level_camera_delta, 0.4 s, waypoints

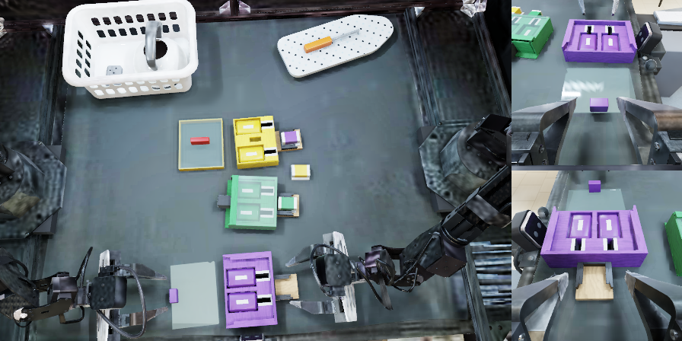R 71 788 67, -84 54 -7, -7 1 100, 61. L -172 781 48, 82 56 7, 10 -1 -100, 45. Camera 831, 0 94 34, 100 0 0

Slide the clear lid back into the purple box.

R500501497500500500501 L501508499500498501501
